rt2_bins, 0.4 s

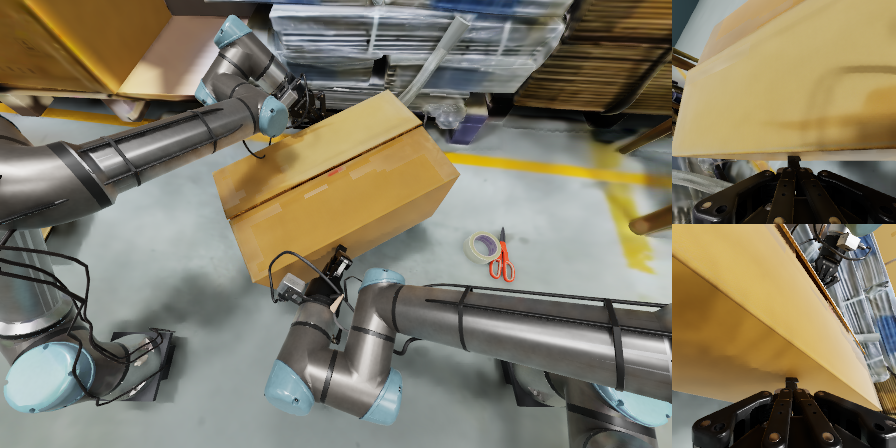R 262 -14 286, 86 -26 -44, 28 -49 82, 0. L 635 33 306, -11 -64 -76, -38 73 -57, 0. Camera 74 -8 854, 41 1 -91, 1 -100 -1

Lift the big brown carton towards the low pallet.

0 126 135 137 125 127 133 254 124 143 138 125 125 133 255
